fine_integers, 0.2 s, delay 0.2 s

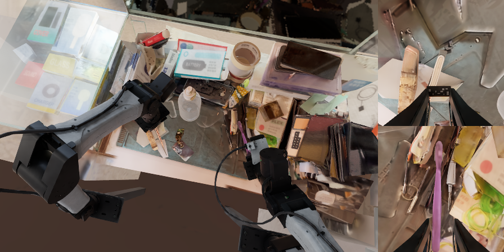R 277 -199 67, 57 14 -81, 47 -87 18, 26. L 319 160 56, 0 3 -100, 79 -61 -2, 24. Camera 151 0 776, 24 5 -97, 20 -98 0
27706,-19925,6682,28577,8037,9685,2578,31899,15981,5625,-27954,-13824,-194,2399

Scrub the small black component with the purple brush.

27750,-19955,6646,28500,8025,9734,2515,31715,15707,6906,-27741,-14559,105,1820
